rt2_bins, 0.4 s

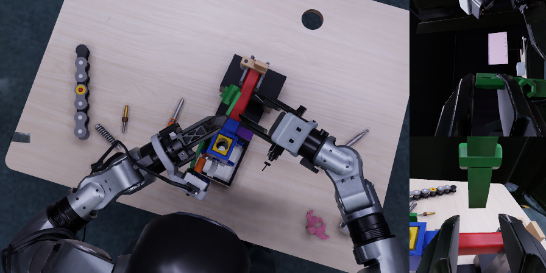R 315 -2 258, 28 94 -22, 95 -23 23, 33. L 267 35 331, 73 -67 16, 23 2 -97, 18. Camera 112 11 1082, 16 5 -99, 32 -95 0

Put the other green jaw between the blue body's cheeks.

0 130 138 126 130 128 129 151 128 128 128 128 128 128 255
